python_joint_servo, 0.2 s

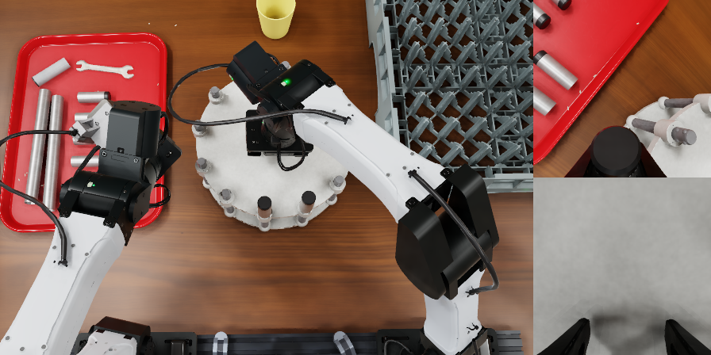R joints 39 118 101 -65 1 38, 335 18 118, 11 8 -99, 1 -100 -8, 47. L joints -12 69 51 -37 -11 -54, 313 214 172, 58 6 -81, 58 -72 37, 22. Camera 27 36 915, 30 -1 -95, -1 -100 0
right.servo_j([0.679, 2.063, 1.766, -1.129, 0.016, 0.657])
right.gripper.move(0.047)
left.servo_j([-0.209, 1.202, 0.886, -0.644, -0.191, -0.943])
left.gripper.move(0.022)

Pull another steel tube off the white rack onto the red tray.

right.servo_j([0.677, 2.102, 1.721, -1.122, 0.016, 0.656])
right.gripper.move(0.048)
left.servo_j([-0.070, 1.383, 1.006, -0.710, -0.030, -1.032])
left.gripper.move(0.010)
